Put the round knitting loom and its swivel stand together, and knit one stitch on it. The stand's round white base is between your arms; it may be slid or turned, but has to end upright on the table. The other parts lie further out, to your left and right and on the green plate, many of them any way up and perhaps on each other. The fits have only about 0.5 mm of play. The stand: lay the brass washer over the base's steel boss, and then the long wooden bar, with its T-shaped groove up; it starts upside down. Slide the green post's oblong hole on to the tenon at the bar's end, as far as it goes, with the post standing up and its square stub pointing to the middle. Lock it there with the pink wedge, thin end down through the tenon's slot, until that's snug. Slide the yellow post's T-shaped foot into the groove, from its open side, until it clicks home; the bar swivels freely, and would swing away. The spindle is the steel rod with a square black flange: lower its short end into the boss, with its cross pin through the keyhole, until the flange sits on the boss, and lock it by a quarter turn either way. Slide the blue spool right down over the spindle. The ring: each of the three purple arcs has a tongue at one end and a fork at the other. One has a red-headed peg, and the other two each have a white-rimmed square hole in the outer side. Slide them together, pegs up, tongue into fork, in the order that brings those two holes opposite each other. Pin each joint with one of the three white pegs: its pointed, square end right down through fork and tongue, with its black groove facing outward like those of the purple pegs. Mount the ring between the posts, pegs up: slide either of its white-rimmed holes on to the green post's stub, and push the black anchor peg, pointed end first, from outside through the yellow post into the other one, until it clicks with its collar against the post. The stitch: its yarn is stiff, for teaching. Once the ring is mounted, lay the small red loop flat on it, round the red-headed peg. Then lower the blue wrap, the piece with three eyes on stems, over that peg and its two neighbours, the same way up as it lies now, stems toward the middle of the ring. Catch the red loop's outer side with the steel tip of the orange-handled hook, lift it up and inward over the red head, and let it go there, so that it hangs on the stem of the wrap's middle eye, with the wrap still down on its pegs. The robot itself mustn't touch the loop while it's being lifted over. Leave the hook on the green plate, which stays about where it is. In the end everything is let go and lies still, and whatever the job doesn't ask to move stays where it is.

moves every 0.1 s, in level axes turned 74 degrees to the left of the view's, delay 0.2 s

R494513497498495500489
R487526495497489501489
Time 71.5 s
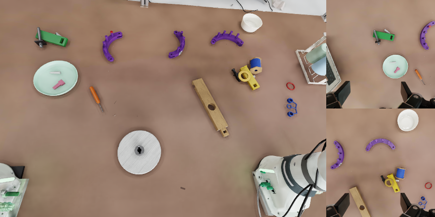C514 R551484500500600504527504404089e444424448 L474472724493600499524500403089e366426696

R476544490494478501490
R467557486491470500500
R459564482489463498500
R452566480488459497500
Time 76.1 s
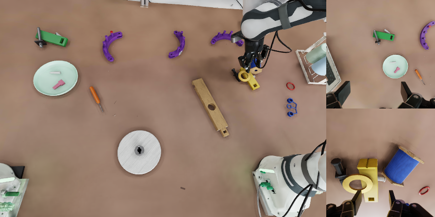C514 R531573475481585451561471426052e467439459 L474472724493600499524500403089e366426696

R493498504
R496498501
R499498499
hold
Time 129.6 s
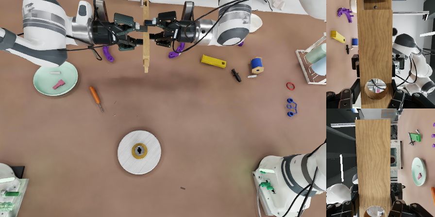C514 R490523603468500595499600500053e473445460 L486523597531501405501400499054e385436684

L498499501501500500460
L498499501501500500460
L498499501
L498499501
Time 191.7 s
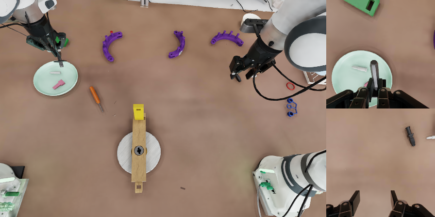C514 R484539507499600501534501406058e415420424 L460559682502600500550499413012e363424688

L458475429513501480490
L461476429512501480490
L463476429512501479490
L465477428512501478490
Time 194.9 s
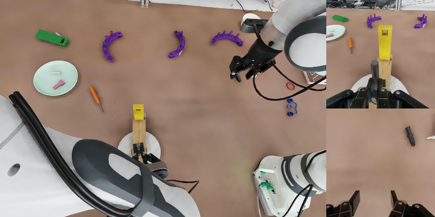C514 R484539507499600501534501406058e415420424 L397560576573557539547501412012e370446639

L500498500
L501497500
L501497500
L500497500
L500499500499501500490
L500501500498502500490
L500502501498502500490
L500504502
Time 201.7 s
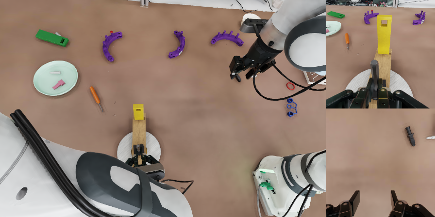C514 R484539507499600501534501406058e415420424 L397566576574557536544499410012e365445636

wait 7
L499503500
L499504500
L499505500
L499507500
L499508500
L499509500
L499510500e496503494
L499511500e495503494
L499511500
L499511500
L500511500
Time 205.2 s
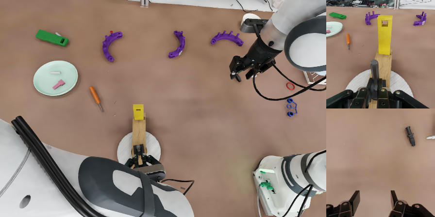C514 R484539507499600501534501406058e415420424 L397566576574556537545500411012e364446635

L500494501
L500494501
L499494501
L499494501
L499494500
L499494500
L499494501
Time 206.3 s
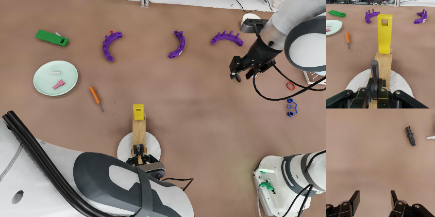C514 R484539507499600501534501406058e415420424 L397566576573558537545500411012e364444636

L500497500
hold
hold
hold
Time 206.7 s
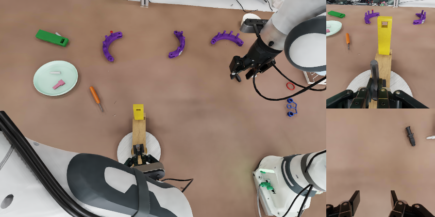C514 R484539507499600501534501406058e415420424 L397565576573558536545499411012e363443637

L500500500501497500490
L500501500501494500490
L501502500501492500490
L500503500501491500490
L501505499501493500490
L501508498501495500490
L501510495500499500490e498506492
L501510494500502500490e496504494
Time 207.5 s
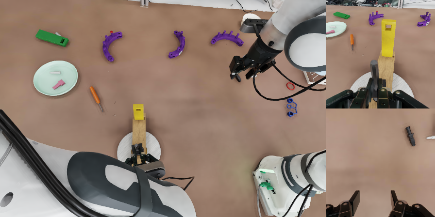C514 R484539507499600501534501406058e415420424 L397563577572557540548500413012e363443637

L502511494500505501490
L502510494499508501490
L504510495499509501490
L505511495498510501490
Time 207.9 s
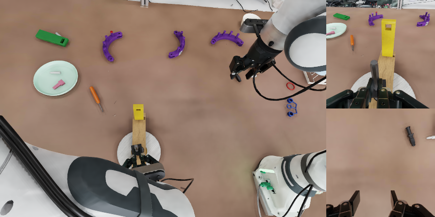C514 R484539507499600501534501406058e415420424 L396564577572556540547501412012e362443636

L505511495498509501490
L506511495498507501490
L506512495498504501490
L507512494498501501490e498503495
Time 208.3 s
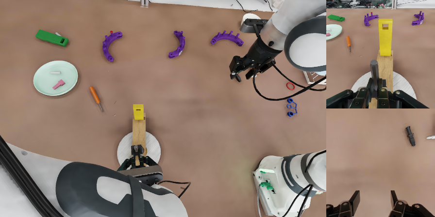C514 R484539507499600501534501406058e415420424 L396564577575556535541502409012e361442638

L507512493498497501490e499507492
L507513493498495501490
L505513494498494501490
L502513494498495502490
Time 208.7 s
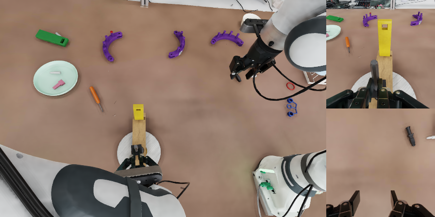C514 R484539507499600501534501406058e415420424 L396564577576556534541501409012e360441638

L501513494498496502490
L500513494498496502490
L500513494498496502490
L500513494498497502490
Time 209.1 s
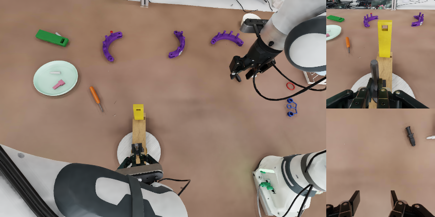C514 R484539507499600501534501406058e415420424 L397564577575556536542501409012e359441637

L499513494498498502490
L498513495
L497513497
L497513497
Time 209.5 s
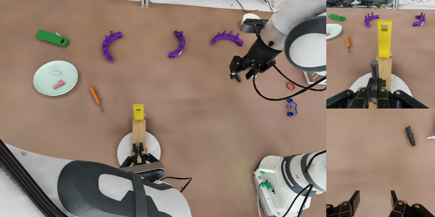C514 R484539507499600501534501406058e415420424 L398564577574556537544500410012e359442637

L497513497
L497513497
L497513497
L497505497
L497498497
L497497497
L497496497
L497496498
L499494500
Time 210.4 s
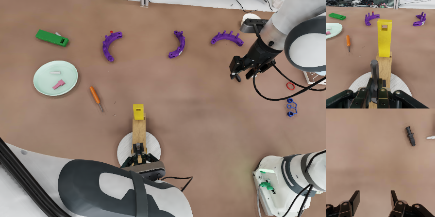C514 R484539507499600501534501406058e415420424 L398564576574557537545500411012e359442637

L500493501
L500493501
L500493501
L500493501
L500493501
L500493501
L500494501
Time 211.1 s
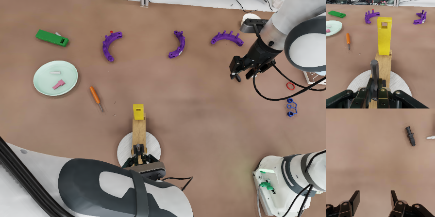C514 R484539507499600501534501406058e415420424 L397564576573558536545500411012e359442637

L501494501
L501496502
L502497502
L501499502
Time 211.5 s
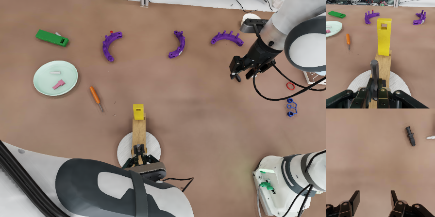C514 R484539507499600501534501406058e415420424 L397563575573558536545500411012e359442637

L501500502
L500501502
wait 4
L500501501501500499490
L500501501501500498490
L500502500
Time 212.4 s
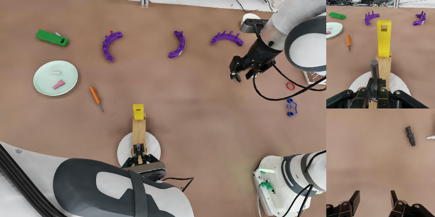C514 R484539507499600501534501406058e415420424 L397562576573558537545500411012e359441638

L500503499
L499504498
L499505497
L500506497
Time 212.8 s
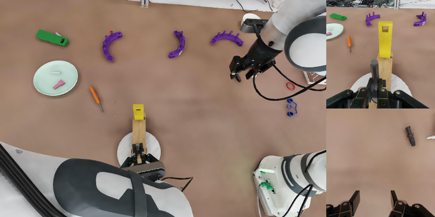C514 R484539507499600501534501406058e415420424 L397562577573557537545501411012e359441637

L500507497
L500507497e494504493
L500508496e494504492
L500508496
L498508495
L499508494
L499507495
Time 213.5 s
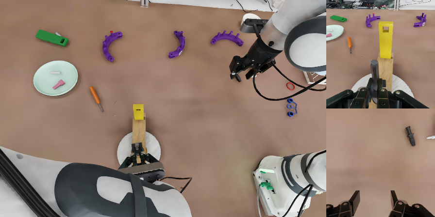C514 R484539507499600501534501406058e415420424 L398563577574556538545501410012e358441637

L500507495
L499507495
L499507495
L499505496
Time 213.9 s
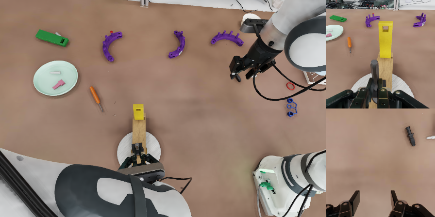C514 R484539507499600501534501406058e415420424 L397563577574556537544501410012e358441637

L499504496
L499504497
L499504497
L500504498
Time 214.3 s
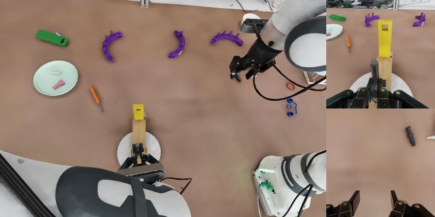C514 R484539507499600501534501406058e415420424 L397564576574556537544500410012e357442636

L500503499
hold
hold
hold
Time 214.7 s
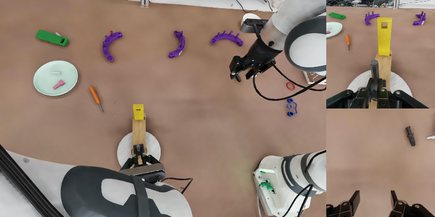C514 R484539507499600501534501406058e415420424 L397565576574557537545500411012e358442636

L500498501
L500497501
L500497501
L500498501
L500497501
L500497501
L500499501500496499490
L500500501500491499490
L500500500500488500490
L500502500501487500490
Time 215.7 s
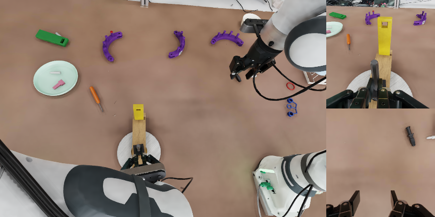C514 R484539507499600501534501406058e415420424 L397565576573557538546500411012e358443635

L501505499501490500490
L501507498501492500490
L501507499501496500490
L500506499501499500490e493503494
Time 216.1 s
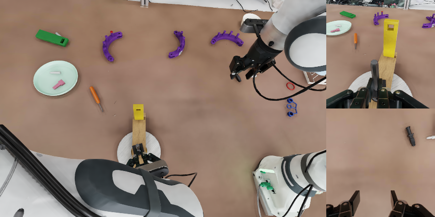C514 R484539507499600501534501406058e415420424 L397564576569557545555499417012e359445633

L500504500501503500490e490497498
L500503500501507500490
L500502501500511500490
L501502501500515501490
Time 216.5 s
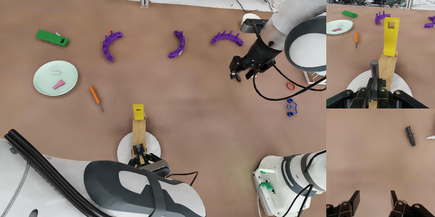C514 R484539507499600501534501406058e415420424 L397565576569556546556500417012e358446632

L501500502500518501490
L501499502500520501490
L502497502500520502490
L502496502500519502490
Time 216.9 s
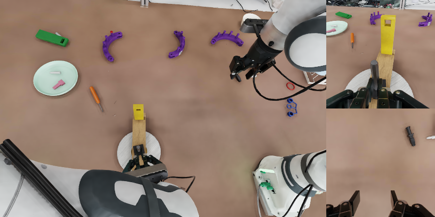C514 R484539507499600501534501406058e415420424 L397567575572555542551500414012e357445632

L502496502500517502490
L502496502500515502490
L503496502501511501490
L503497502501507501490e492490509
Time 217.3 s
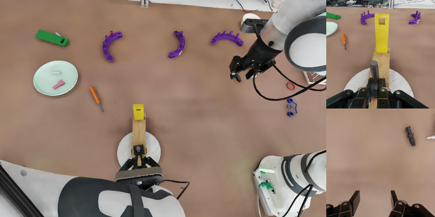C514 R484539507499600501534501406058e415420424 L397567576577556532539499408012e355442635

L503497501501503501490e494494504
L503497501501499501490
L503497501501494502490
L503498501501490502490
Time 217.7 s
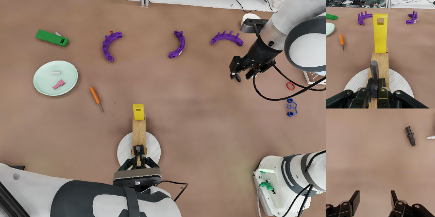C514 R484539507499600501534501406058e415420424 L396567576578555530537499407012e354441636

L503498501501492501490
L502500501502496501490
L502502501503499500490
L502502501
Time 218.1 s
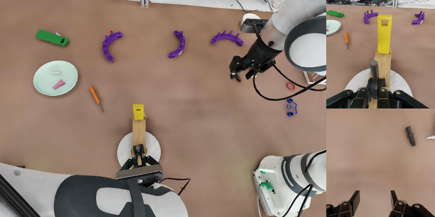C514 R484539507499600501534501406058e415420424 L397566576574557535544498410012e354441635

L502501501
L502501501
L503501501
L503501501
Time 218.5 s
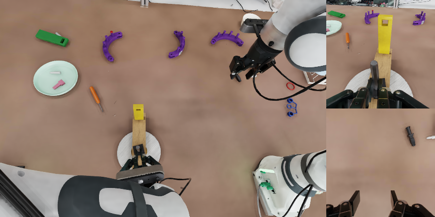C514 R484539507499600501534501406058e415420424 L397566576574556536545498411012e354442634

L502501501
L502501501
L502501501
L502501502
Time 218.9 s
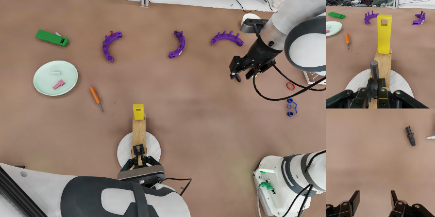C514 R484539507499600501534501406058e415420424 L397566576574556537544500410012e354442634

L502501502
L502502502
L502503501
L502505501
L502506501
L501507501
L500508501
L499507501
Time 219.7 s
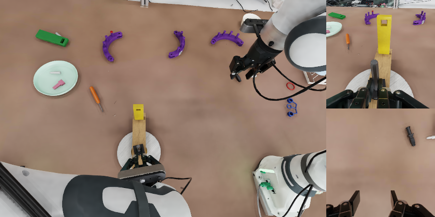C514 R484539507499600501534501406058e415420424 L397567576574556537545500411012e354443634

L499506500
L499504500
L499502500e494498500
Le494497501
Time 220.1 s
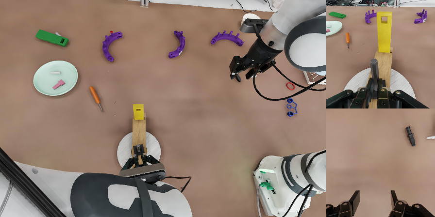C514 R484539507499600501534501406058e415420424 L397569576574556538545501411012e355444633

hold
hold
hold
hold
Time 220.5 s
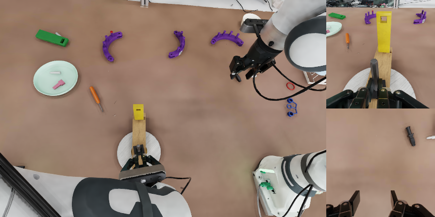C514 R484539507499600501534501406058e415420424 L397569576574555538545501411012e354444632

hold
L499500501498509501490
L499500501498518501490
L499500501498527501490
L499500501499533501490
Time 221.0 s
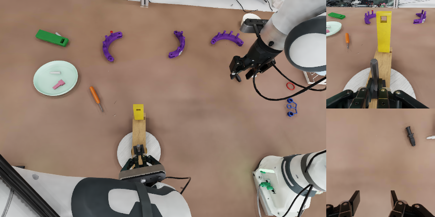C514 R484539507499600501534501406058e415420424 L397569576575555536543501410012e353443633

L499500501499536501490
L499500501499536502490
L499500501499536502490
L499500501499535502490
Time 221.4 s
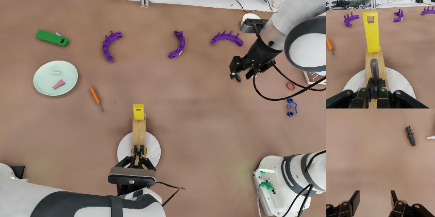C514 R484539507499600501534501406058e415420424 L397569576582555517521500402012e351438638

L499500501499535502490
L499500501499534502490
L500500501499534502490
L500499501499533502490
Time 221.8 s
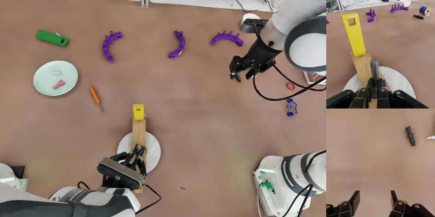C514 R484539507499600501534501406058e415420424 L397569576582555485481501402012e349431648

L500499501500533502490
L500499501500532502490
L500499501500532501490
L500499500500532501490
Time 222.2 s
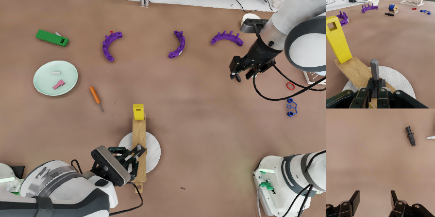C514 R484539507499600501534501406058e415420424 L397569576571556458449500414012e350427655

L500499500500532501490
L499498499503528499490e567508549
L500498499501523501490e631545604
L500499500498520500490e664590645
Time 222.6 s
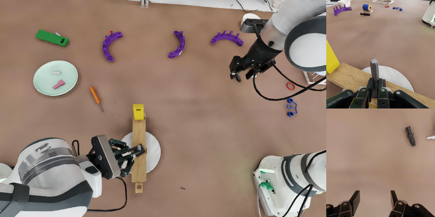C514 R484539507499600501534501406058e415420424 L397569577556557440427500432012e355426662

L500498499500522502490e685667705
L500498499495519503490e679716729
L500498498493523506490e655777756
L500497498490519508490e631791751
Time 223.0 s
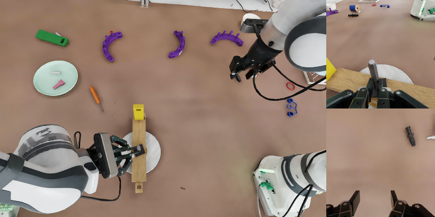C514 R484539507499600501534501406058e415420424 L397569577550559436418508443013e368429671

L500495497487515508490e606781731
L500495497485510507490e576765703
L500494497485507505490e544738668
L500494497486503503490e516701629
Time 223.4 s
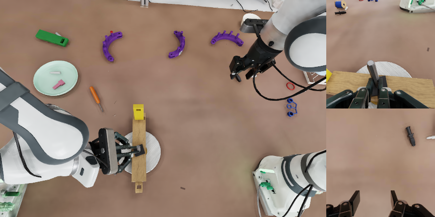C514 R484539507499600501534501406058e415420424 L397570577539564434411507455013e392447697

L501494497489500501490e496654589
L500494497492497500490
L500494497495497499490
L500494497498498497490e498513504
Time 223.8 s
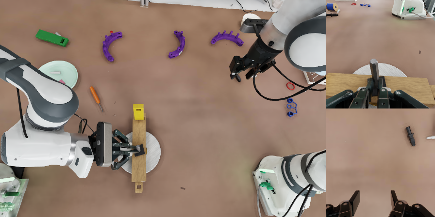C514 R484539507499600501534501406058e415420424 L397570577531559426408498460012e404491730

L500494498499499496490e503493496
L500494498500499496490
L500494498500499496490e505487494
L500494498500499496490e505487494
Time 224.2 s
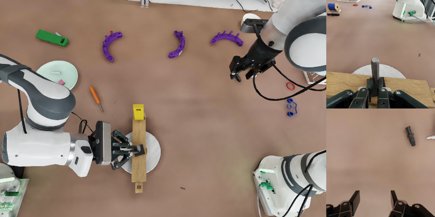C514 R484539507499600501534501406058e415420424 L397570577531558425409496459012e401504736

L500494498500499496490
L500494498500499496490
L500494498500499496518
L500494498500499496518
L500494498500499496518
L502492498499499495510
L506490500499498495500
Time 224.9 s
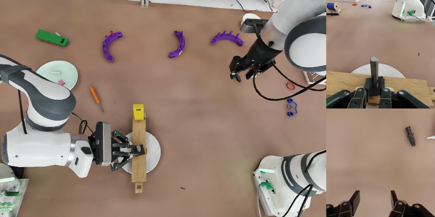C514 R484539507499600501534501406058e415420424 L396571577531558425409496459025e401504735

L508489502498498496500e499489502
L507489502498498497500e499489503
L506491503e498489503
L505494503
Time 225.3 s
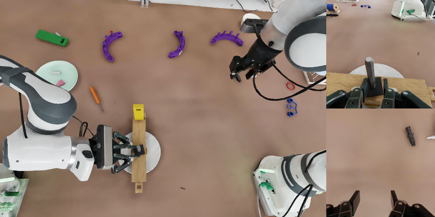C514 R484539507499600501534501406058e415420424 L396570576532558425409498459030e402504734

L503497503e499492502
L502498502e499494501
L496489512
L491480523
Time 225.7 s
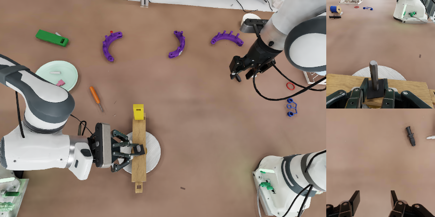C514 R484539507499600501534501406058e415420424 L397569577534557425409498458030e401503735

L496461537502497501500e468455535
L503447547505492503500e455439542
L514441558510486508500
L522443566515482511500
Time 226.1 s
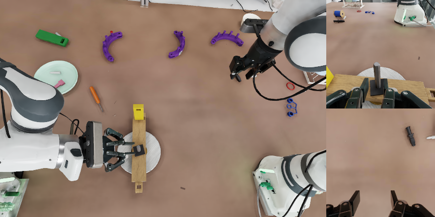C514 R484539507499600501534501406058e415420424 L397561582536556425410499456030e396498741

L531451571517479514500
L538456573517477516500
L545459573514475518500e421463526
L549458571511474519500e432481521
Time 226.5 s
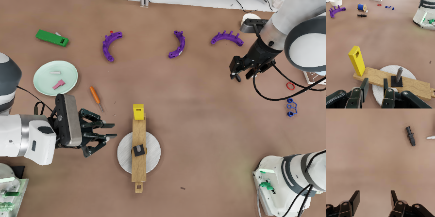C514 R484539507499600501534501406058e415420424 L403543600543568441421498439030e376478754

L552458569507474521530
L555456567504474522530
L558456564501474524529
L559455562498474525517
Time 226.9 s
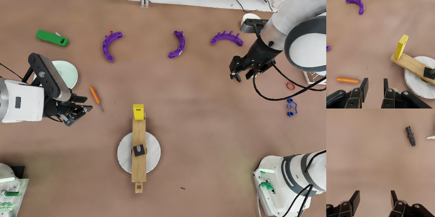C514 R484539507499600501534501406058e415420424 L416536625545584469443500418037e355468760

L558459561494474526505
L557462562492473526500
L557468564490473527500
L557474565489472527500
